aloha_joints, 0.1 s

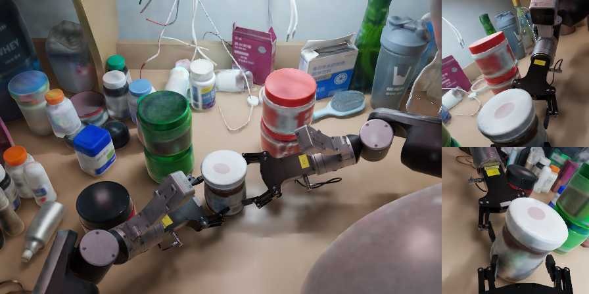R joints 36 35 -59 -72 22 -21 39, 448 10 52, 18 94 -29, 93 -8 35, 68. L joints -11 38 30 -86 -11 -13 -41, 438 82 52, 42 -86 -30, -89 -32 -33, 69. Camera -45 217 726, 65 -21 -73, -33 -95 -1
[-0.192, 0.667, 0.525, -1.496, -0.185, -0.219, -0.713, 0.99, 0.625, 0.611, -1.029, -1.250, 0.381, -0.375, 0.689, 0.99]

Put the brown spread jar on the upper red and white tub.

[-0.192, 0.661, 0.529, -1.501, -0.181, -0.211, -0.708, 1.00, 0.623, 0.607, -1.032, -1.258, 0.376, -0.368, 0.680, 1.00]
